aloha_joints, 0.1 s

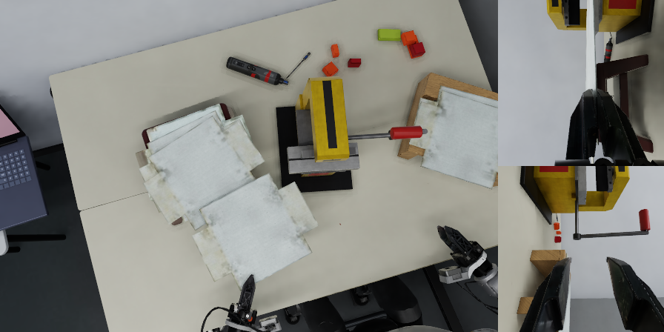R joints 35 -55 -10 -23 -43 -21 -23, 234 -195 138, 89 46 2, -2 0 100, 33. L joints 26 65 29 9 30 -57 14, 247 281 175, 87 -49 -4, -5 0 -100, 2. Camera 350 260 1261, 14 -4 -99, -26 -97 0
[0.447, 1.132, 0.509, 0.152, 0.515, -0.986, 0.240, 0.02, 0.608, -0.957, -0.182, -0.405, -0.759, -0.371, -0.407, 0.41]

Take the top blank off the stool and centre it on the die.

[0.573, 1.039, 0.624, -0.029, 0.529, -1.003, 0.248, 0.00, 0.649, -0.916, -0.140, -0.595, -0.817, -0.309, -0.331, 0.41]
